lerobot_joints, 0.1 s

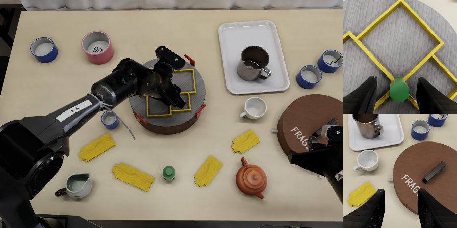R joints -6 35 -35 -1 49 1, 198 -316 238, 70 -8 -71, -9 -100 2, 36. L joints -36 114 -82 -5 39 7, 377 15 108, 33 -27 -91, -63 -78 0, 43. Camera 8 -16 849, 37 3 -93, 3 -100 -1
{"right_j1.pos": -5.7, "right_j2.pos": 34.8, "right_j3.pos": -35.1, "right_j4.pos": -0.8, "right_j5.pos": 48.9, "right_j6.pos": 0.8, "right_grip.pos": 36, "left_j1.pos": -36.3, "left_j2.pos": 114.0, "left_j3.pos": -81.7, "left_j4.pos": -5.4, "left_j5.pos": 38.8, "left_j6.pos": 7.5, "left_grip.pos": 43}

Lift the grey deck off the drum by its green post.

{"right_j1.pos": -5.7, "right_j2.pos": 34.8, "right_j3.pos": -35.1, "right_j4.pos": -0.8, "right_j5.pos": 48.9, "right_j6.pos": 0.8, "right_grip.pos": 36, "left_j1.pos": -36.4, "left_j2.pos": 113.9, "left_j3.pos": -81.5, "left_j4.pos": -4.9, "left_j5.pos": 38.8, "left_j6.pos": 7.1, "left_grip.pos": 4}
